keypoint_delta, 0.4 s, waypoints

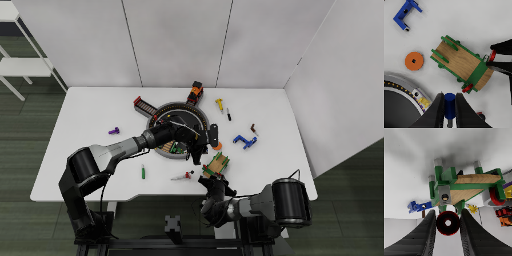R 126 852 276, 19 65 74, -92 -14 36, 23. L 66 755 348, 44 90 9, 0 10 -99, 10. Camera 939, 2 86 51, 100 -3 0

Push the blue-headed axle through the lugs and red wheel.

R500500500480497509522503492 L510497501508494502505500483
